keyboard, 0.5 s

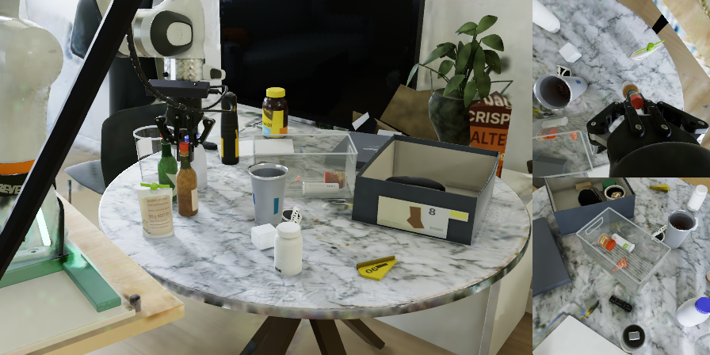R -182 452 1236, -3 99 -14, -99 0 15, 24. Camera 596, 0 38 93, 100 0 0

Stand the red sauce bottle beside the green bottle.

> x24
